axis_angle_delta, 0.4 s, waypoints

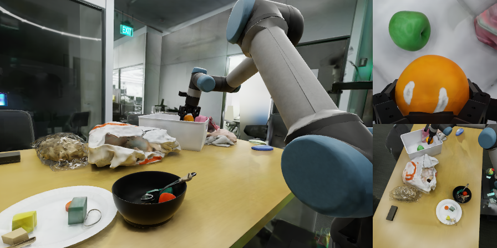R 751 -335 147, 27 -7 -96, -22 -97 0, 70. Camera 103 481 271, 62 -77 -13, -77 -63 7

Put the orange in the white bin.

position: -0.6 -1.0 -11.0; rotation: 0.67 0.75 0.00 0.2; gripper: 3.1
